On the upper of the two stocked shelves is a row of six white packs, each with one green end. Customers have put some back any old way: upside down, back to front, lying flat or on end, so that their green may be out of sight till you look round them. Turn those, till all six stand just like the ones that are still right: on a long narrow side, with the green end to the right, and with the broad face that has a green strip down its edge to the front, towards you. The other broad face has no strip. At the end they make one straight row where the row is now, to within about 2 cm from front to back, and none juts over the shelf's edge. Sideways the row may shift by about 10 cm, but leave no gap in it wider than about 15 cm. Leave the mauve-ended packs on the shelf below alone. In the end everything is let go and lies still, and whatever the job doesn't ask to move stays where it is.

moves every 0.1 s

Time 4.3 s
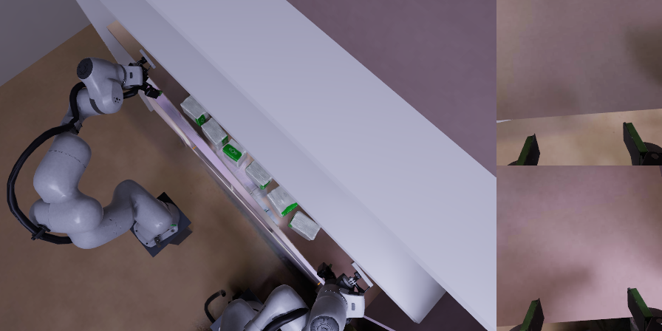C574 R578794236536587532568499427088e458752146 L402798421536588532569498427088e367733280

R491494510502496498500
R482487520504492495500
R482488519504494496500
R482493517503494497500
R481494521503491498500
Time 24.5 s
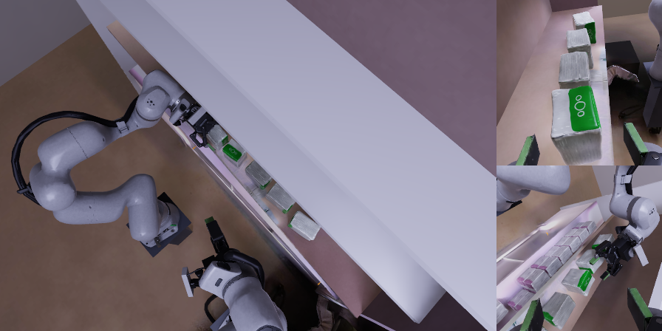C574 R474727270461564566480424562087e538753135 L477783353572538442436504423088e347744305

L502505505498501501500
L500504505498501501500
L501504505
L501505505498501500500
L501503502
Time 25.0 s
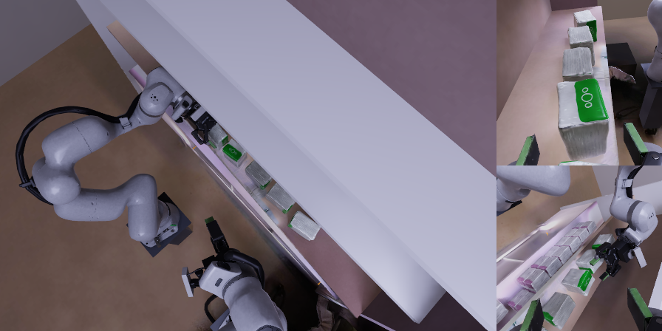C574 R474727270461564566480424562087e538753135 L478785356571537440435501424088e349742308

hold
hold
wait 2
L505506490499499500500
L510511484499497500500
L510510486500497500500
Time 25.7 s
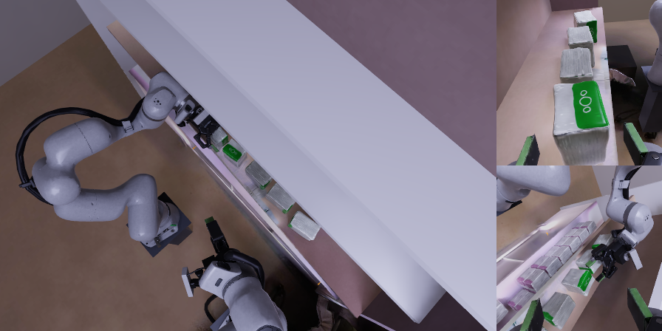C574 R474727270461564566480424562087e538753135 L480788352572537440436499423088e349742308

L508506491
L507505493
L508506494
L505504497500500500460
L502501500500500500460
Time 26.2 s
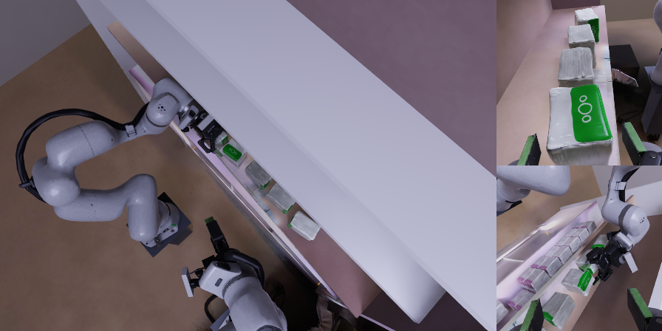C574 R474727270461564566480424562087e538753135 L483790349572537441437500423081e349742308

L501500499500500500460
L501499499500500500460
L500498500500500500460
L500498500500500500460
L498495498500500500460
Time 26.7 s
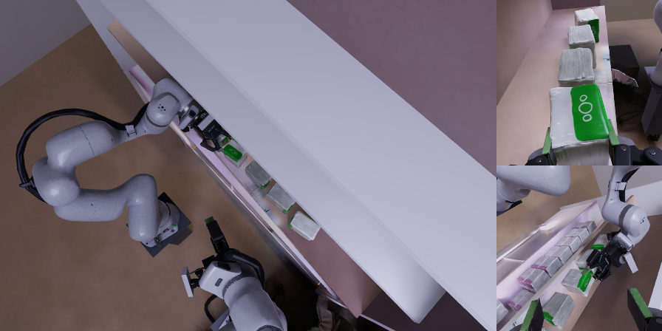C574 R474727270461564566480424562087e538753135 L483790349572537441437500423051e349742308

L497492497500500500460
L495488496500500500460
L495487496
L497491498
L499495499
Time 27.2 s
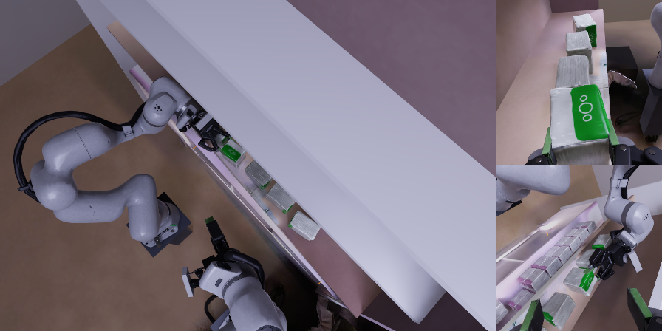C574 R474727270461564566480424562087e538753135 L482786348572537441437500423051e347743304

hold
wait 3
L490496488505499502490
L482493477509498504490
L484495482507497503490
L486499483509497505490
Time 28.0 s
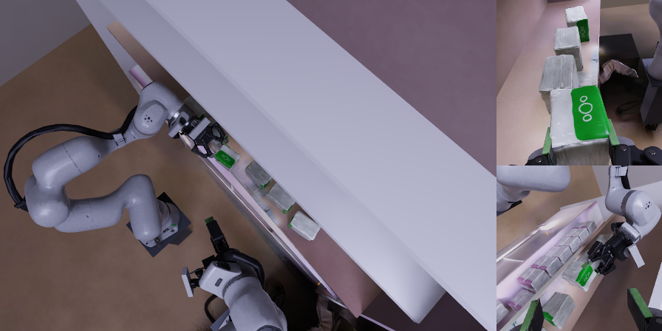C574 R474727270461564566480424562087e538753135 L476784341571546447438504422051e341748293

L490499480513498508490
L491494477517496510490
L490497484517495509490
L497501491516497510490
L502498493516497511490
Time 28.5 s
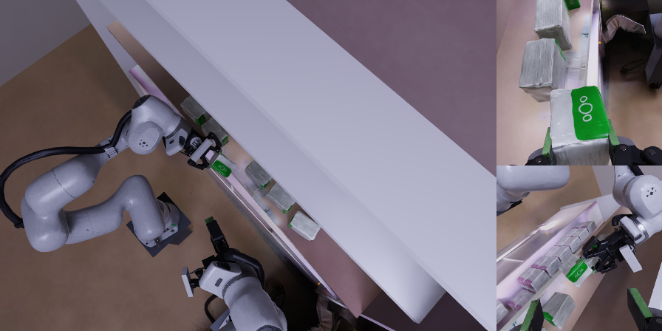C574 R474727270461564566480424562087e538753135 L473782333563570467440516422051e340752278

L503497497516496511490
L503499498516496511490
L504499499516496510490
L506499501515497510490
L507499502515497511490
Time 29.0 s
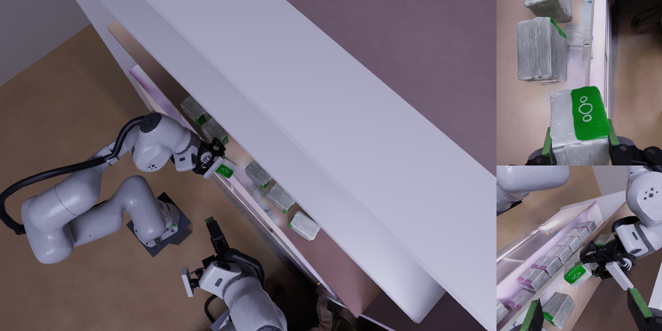C574 R474727270461564566480424562087e538753135 L475782332549587492440527424051e345750271

L508500503516496511490
L508501503516496511490
L508501504516496511490
L509503506516497511490
L511504506516497511490
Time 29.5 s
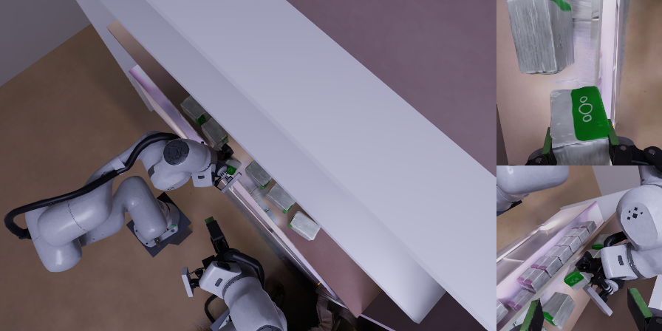C574 R474727270461564566480424562087e538753135 L479783333529593521438535430051e355745266

L513507508515496511490
L515509510515496512490
L519513513516496512490
L521516514516496512490
L518518513512497509490
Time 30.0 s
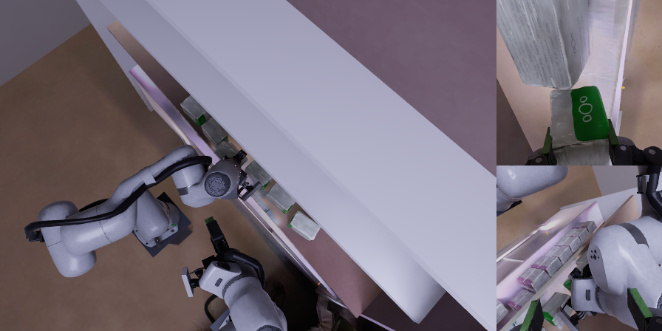C574 R474727270461564566480424562087e538753135 L487790337508588547435540435051e369738263

L514517510509498507490
L507513507505499504490
L503512504504500502490
L501506503
L500502503
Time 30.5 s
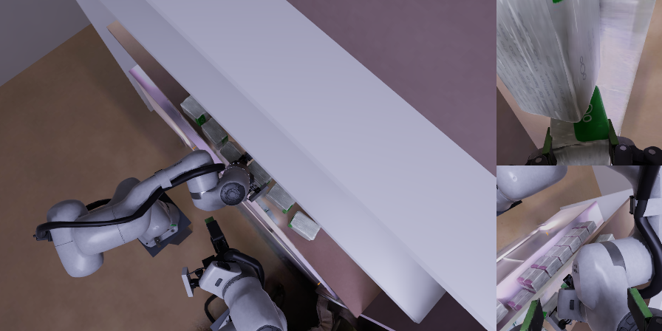C574 R474727270461564566480424562087e538753135 L490795340503585553433541438051e375736264

L503501504500500500537
L507502507500500500537
L510502509500500500537
L510503509500500501529
L509502508500500501521
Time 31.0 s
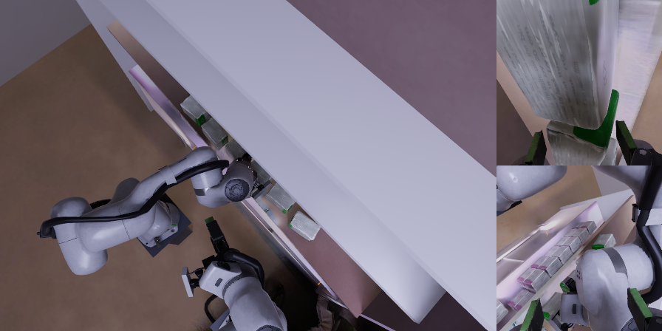C574 R474727270461564566480424562087e538753135 L493796342503585553434541437080e378734265

L509502508500500501512
L506489496
L503475484
L507480471496501498500
L514497468492501495500
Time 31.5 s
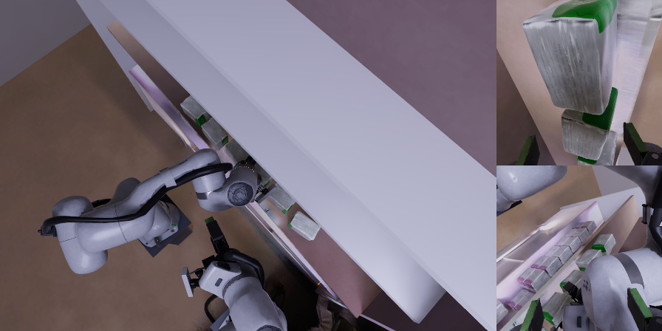C574 R474727270461564566480424562087e538753135 L498788335505586550434541437088e379733266

L516509477492501495500
L517508478490502494500
L519507473487502492500
L515507480489502493500
L514504480489502493500
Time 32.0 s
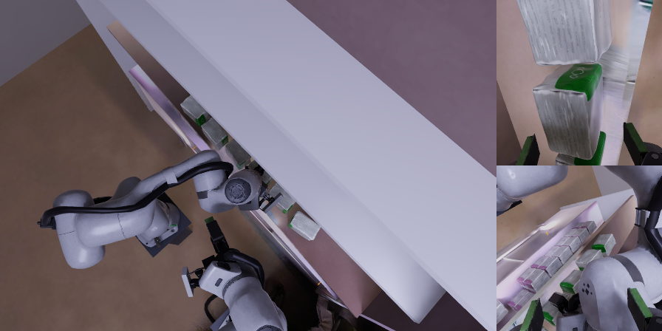C574 R474727270461564566480424562087e538753135 L506791323517593534438537431088e378732270

L516502474486502490500
L512501480490502493500
L510501483491502494500
L514498476487502491500
L519496468483503488500
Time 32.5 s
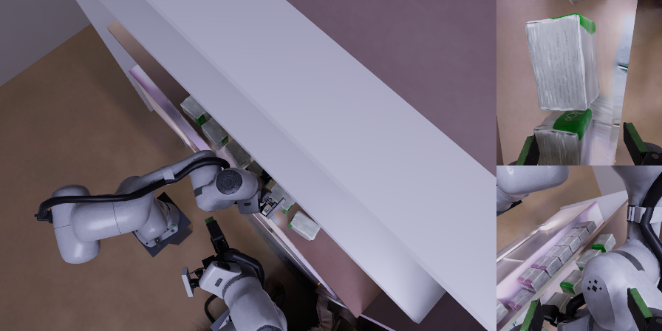C574 R474727270461564566480424562087e538753135 L514790310533594512441531425088e375732274

L517498471484502489500
L517497470484502489500
L517496470484503489500
L518496472484503488500
L518496473484502488500
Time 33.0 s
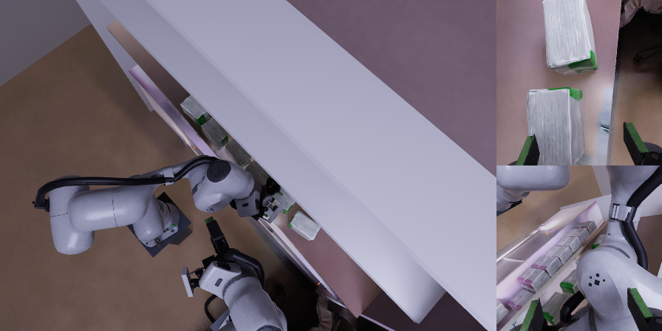C574 R474727270461564566480424562087e538753135 L523786294552584484444520420088e372731281

L519497474484502488500
L518497476484503489500
L512500487491502493500
L512501492491501494500
L514500492490501493500
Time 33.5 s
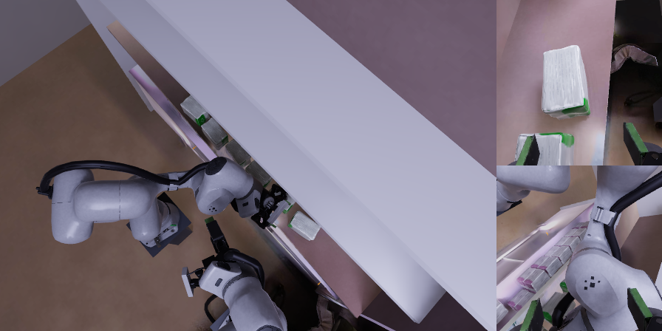C574 R474727270461564566480424562087e538753135 L531784285563569466444511418088e374729288

L515501492490502492500
L513506500494500495500
L509505504497500497500
L508507506498500498500
L508505504
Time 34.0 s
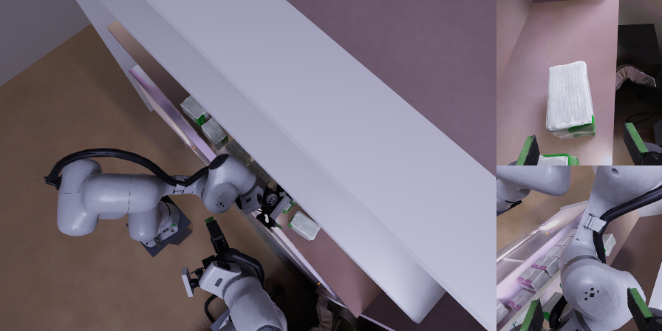C574 R474727270461564566480424562087e538753135 L536786284568561459444507418088e378728293

L508504504498500498500
L507505504
L507506505498501498500
L506504503
L504503502
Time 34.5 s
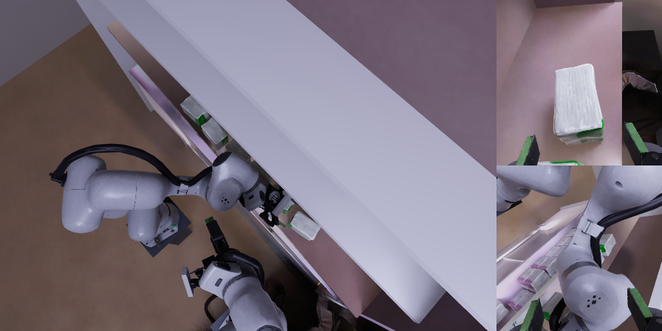C574 R474727270461564566480424562087e538753135 L539787285569558457443506418088e382727295

L501502501
L500502502
L500502502
L500502502
L500502501
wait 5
L506507496500501499500
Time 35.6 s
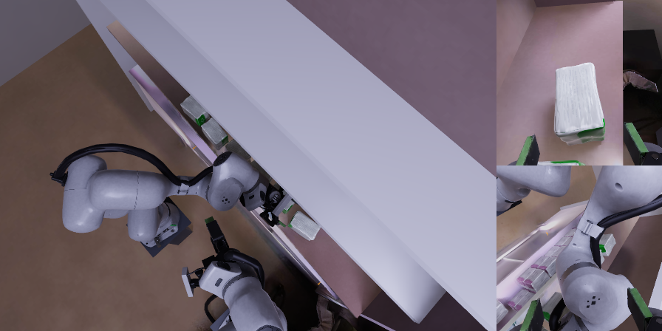C574 R474727270461564566480424562087e538753135 L539788285569558457443507418088e383727295

L513513492500502498500
L518516489
L518512490
L513507492
L510507494
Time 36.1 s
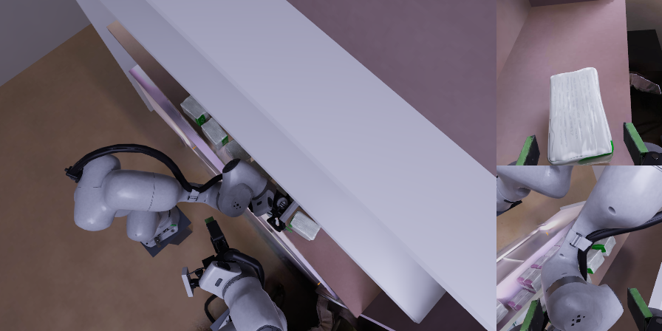C574 R474727270461564566480424562087e538753135 L546795281569558456442507419088e392725296

L506503496500500500460
L503501498500500500460
L500498498500500500460
L499497497500500500460
L498496496500500500460
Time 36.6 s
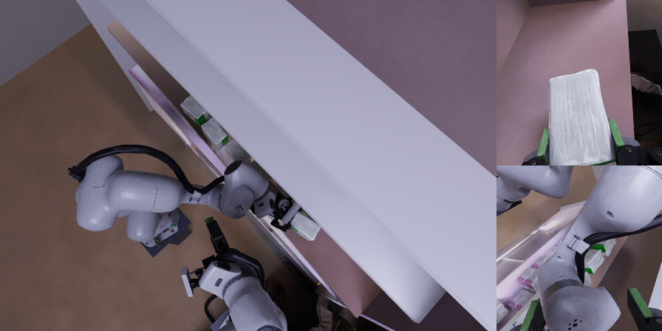C574 R474727270461564566480424562087e538754135 L547795280569557456442507419055e393725296

L497496496500500500460
R513494495498503504500 L493488496497500498460
R525487491496506509500 L489480495494501496460
R522489491497504507500 L491483495495502497460
R520491492497504508500 L486483494491503495490
